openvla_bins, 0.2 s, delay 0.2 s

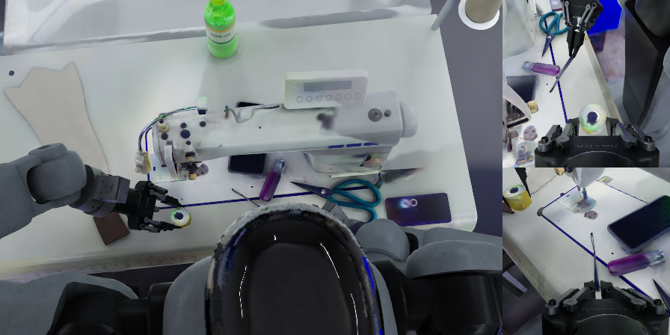R 46 101 1226, -57 -14 81, 61 -73 31, 9. L -141 98 1166, 60 28 75, -16 96 -22, 37. Camera 1259, 0 -25 -97

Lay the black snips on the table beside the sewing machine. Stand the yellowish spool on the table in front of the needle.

125 131 128 128 126 123 0 128 130 137 127 128 125 0
